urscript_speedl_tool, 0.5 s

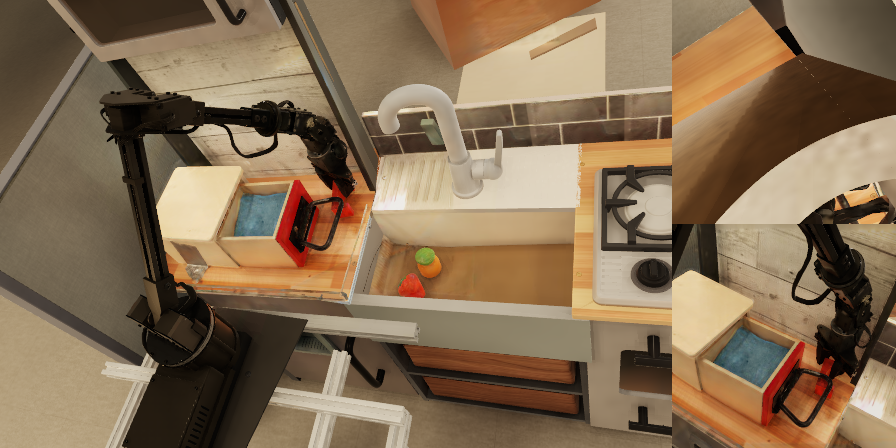R -255 672 622, 0 100 4, 73 3 -68, 28. Camera 838, -29 75 60, 93 36 0

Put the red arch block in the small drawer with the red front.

speedl(in_tool([0.007, -0.036, -0.042, 0.17, 0.41, -0.14]), a=5)
rq_move(255)
